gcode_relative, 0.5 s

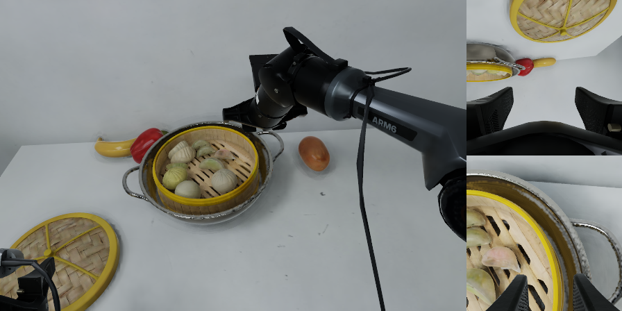R 499 -8 155, 56 19 -81, 18 -98 -11, 26. L 200 308 184, 88 8 -48, -3 99 12, 76. Camera 9 7 551, 72 5 -70, 1 -100 -7

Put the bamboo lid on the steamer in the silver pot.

T1 G91 G1 X28.7 Y-51.1 Z18.5 A-2.8 B-17.2 C7.7 S52.6
T2 G91 G1 X17.1 Y9.1 Z-7.7 A2.5 B10.2 C-1.8 S63.7
